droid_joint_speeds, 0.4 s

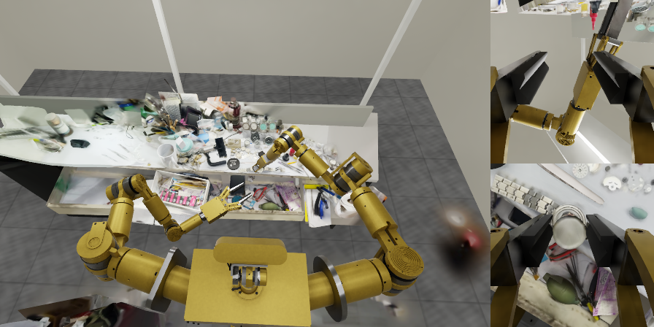R joints -13 89 36 -42 48 84 13, 576 -41 216, 28 19 -94, 56 -83 0, 35. L joints 14 65 65 -109 63 87 40, 410 23 282, 59 -81 2, 80 59 5, 49. Camera -154 2 1414, 53 2 -85, 4 -100 0

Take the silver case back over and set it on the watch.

[0.00, 0.08, 0.04, 0.21, -0.04, -0.11, -0.10, 1.00, 0.00, 0.00, 0.00, 0.00, 0.00, 0.00, 0.00, 0.45]
